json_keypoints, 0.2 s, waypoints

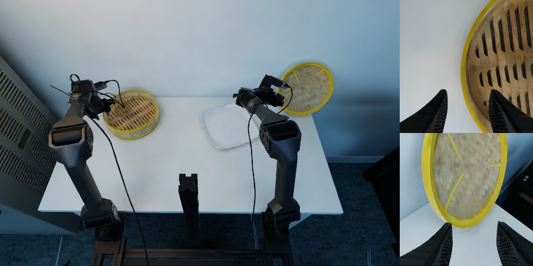R 488 -367 173, 44 -76 -47, -77 -59 23, 41. L 441 399 126, 23 11 -97, 47 -88 1, 38. Camera -194 -36 920, 55 1 -83, -1 -100 -1
{"right": {"points": [435.3, -275.6, 229.7, 511.6, -349.1, 165.7, 464.8, -385.0, 179.9]}, "left": {"points": [413.7, 385.3, 242.1, 455.2, 373.3, 126.4, 427.6, 424.6, 125.9]}}

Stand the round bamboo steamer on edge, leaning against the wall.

{"right": {"points": [435.3, -275.6, 229.6, 512.2, -348.7, 165.4, 464.2, -385.4, 180.0]}, "left": {"points": [414.1, 385.8, 238.5, 454.6, 372.5, 122.5, 426.6, 424.6, 121.8]}}
